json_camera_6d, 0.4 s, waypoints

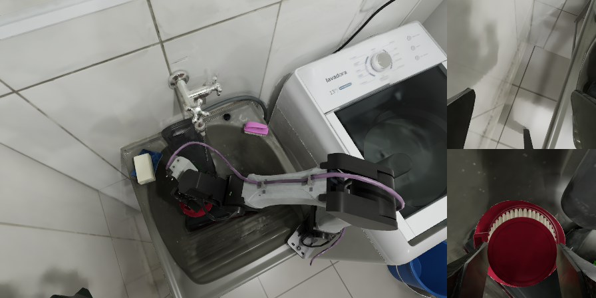R -95 125 745, -61 -4 79, 50 -79 35, 59. L -266 270 389, -61 -33 72, 70 -66 28, 87. Camera 781, 0 -39 -92
{"right": {"position": [-0.095, 0.125, 0.745], "rotation": [-0.613, -0.609, -0.504, 0.500, -0.793, 0.349], "gripper": 0.059}, "left": {"position": [-0.266, 0.270, 0.389], "rotation": [-0.386, -0.674, -0.630, 0.696, -0.661, 0.280], "gripper": 0.087}}

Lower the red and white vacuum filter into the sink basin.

{"right": {"position": [-0.120, 0.106, 0.799], "rotation": [-0.541, -0.715, -0.443, 0.570, -0.699, 0.432], "gripper": 0.018}, "left": {"position": [-0.266, 0.270, 0.388], "rotation": [-0.385, -0.674, -0.631, 0.696, -0.661, 0.281], "gripper": 0.087}}
